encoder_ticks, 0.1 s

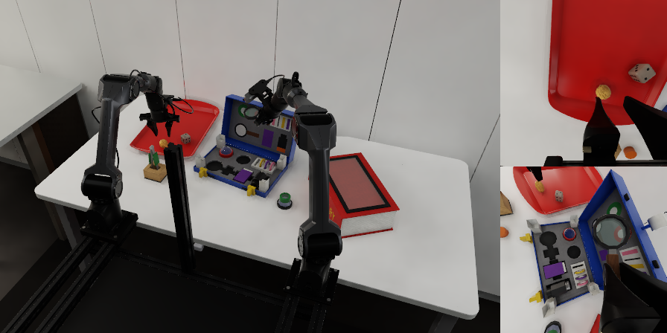R joints 29 120 -104 10 43 -45, 473 -20 202, 42 42 -81, 87 -43 23, 16. L joints 9 128 -93 -2 52 -4, 454 369 72, 11 2 -99, 25 -97 0, 42. Camera -697 -347 991, 74 24 -63, 31 -95 1
2383,3415,862,2159,2542,1540,16,2145,3504,991,2020,2645,2001,42

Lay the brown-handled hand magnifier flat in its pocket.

2400,3448,858,2193,2542,1519,0,2145,3504,991,2020,2645,2001,41
